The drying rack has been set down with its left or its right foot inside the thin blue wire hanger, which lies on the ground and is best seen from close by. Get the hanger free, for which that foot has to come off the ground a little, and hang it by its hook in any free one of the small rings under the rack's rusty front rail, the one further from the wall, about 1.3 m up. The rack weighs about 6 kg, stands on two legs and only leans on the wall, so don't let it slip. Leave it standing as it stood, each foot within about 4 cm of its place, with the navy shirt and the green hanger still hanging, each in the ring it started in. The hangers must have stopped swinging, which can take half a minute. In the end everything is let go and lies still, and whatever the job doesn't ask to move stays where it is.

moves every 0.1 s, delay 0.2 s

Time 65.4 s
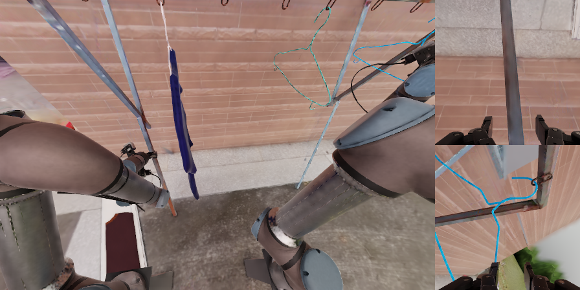C550 R704539387581500558530415458034 L404679379489564576401501485057

R498502497
R499501499
hold
hold
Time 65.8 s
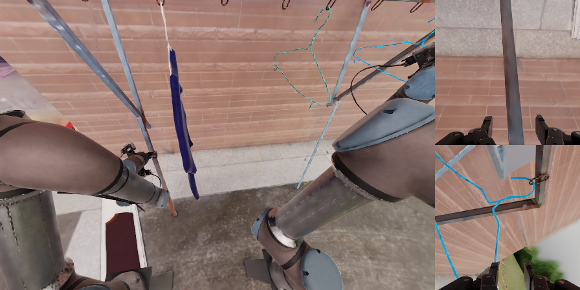C550 R703540386581500558530415458034 L404679379489564576401501485057

hold
hold
hold
hold
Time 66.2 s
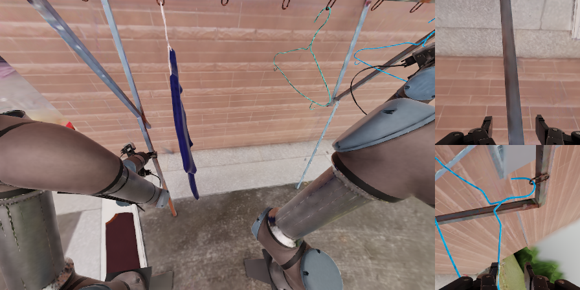C550 R703540386581500558530415458034 L404679379489564576401501485057

hold
hold
hold
hold
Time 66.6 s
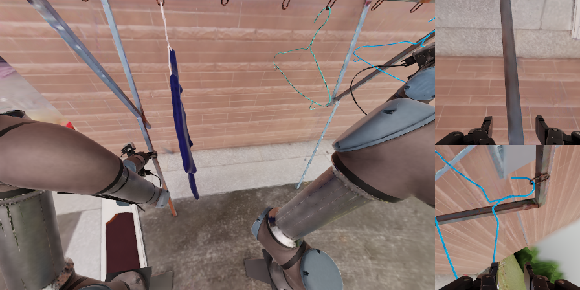C550 R703540386581500558530415458034 L404679379489564576401501485057

hold
hold
hold
hold
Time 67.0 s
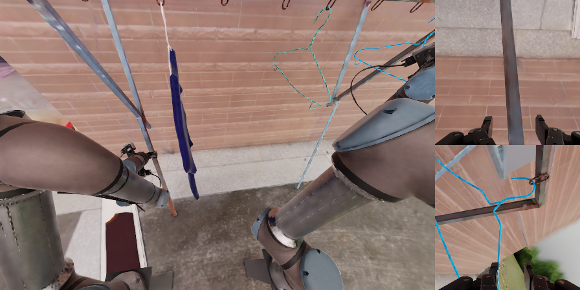C550 R703540386581500558530415458034 L404679379489564576401501485057

hold
hold
hold
hold
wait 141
done
